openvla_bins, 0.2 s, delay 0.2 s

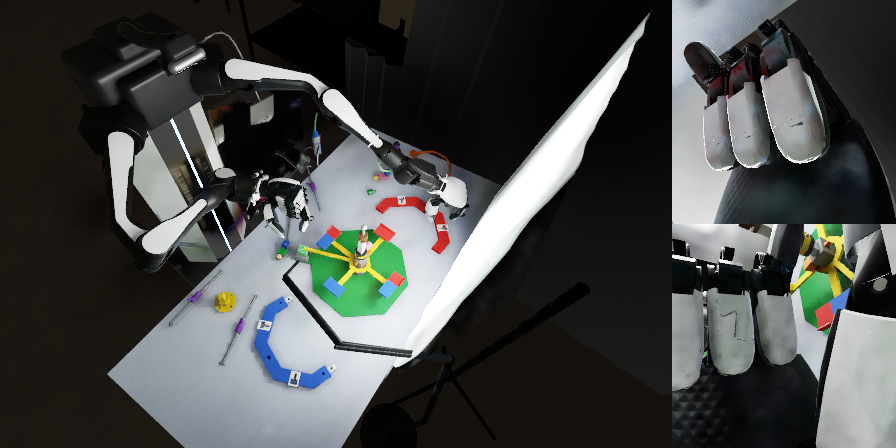R -114 16 936, 29 96 0, -96 29 -6, 35, tips 39 98 68, 40 39 74, 23 74 8, 39 72 -5, 53 72 -17. L 350 -25 1191, 3 89 46, 100 -4 2, 50, tips 29 -110 74, 30 -34 77, 20 -74 9, 32 -73 -5, 47 -73 -20. Camera 1024, 0 -54 -84

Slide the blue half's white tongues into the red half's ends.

128 128 128 128 128 128 108 128 128 128 128 128 128 128 128 128 128 128 128 128 128 128 128 130 132 128 128 128 126 128 128 128 128 128 128 128 128 128 128 128 128 128 128 128
